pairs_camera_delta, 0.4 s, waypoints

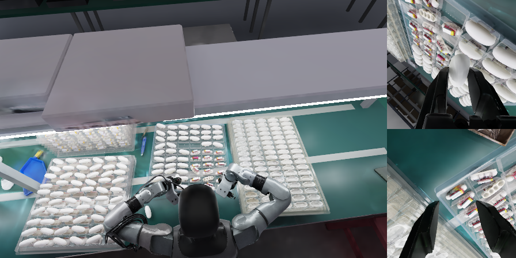R 153 271 980, -9 57 82, -84 -49 25, 46. L -76 253 985, 42 4 91, -77 54 34, 22. Camera 1079, -3 -57 -82

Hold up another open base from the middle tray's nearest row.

R: position x=-62 y=+5 z=+56 rotation rx=+7.4 ry=-6.1 rz=-23.0 grip=-1 | L: position x=+0 y=+0 z=+0 grip=-6
